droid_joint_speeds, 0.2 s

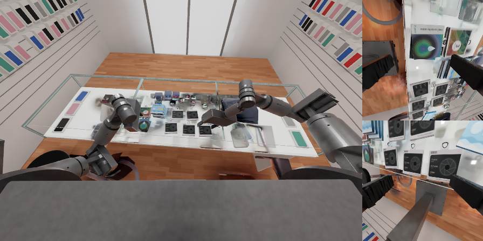R joints 166 -54 -161 -105 73 85 80, 465 -157 117, 17 42 -89, 8 -91 -41, 96. L joints 54 89 -52 -102 -7 127 -143, 500 261 103, 26 0 -97, 97 0 26, 96. Torso joints 259. Base. Head 0 56. Camera 64 1 768, 56 -1 -83, -1 -100 0

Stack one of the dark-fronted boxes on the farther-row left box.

[0.00, 0.00, 0.00, 0.00, 0.00, 0.00, 0.00, 0.01, 0.00, 0.00, 0.00, 0.00, 0.00, 0.00, 0.00, 0.01, 0.000, 0.047, 0.007, 0.00, 0.00, 0.00]
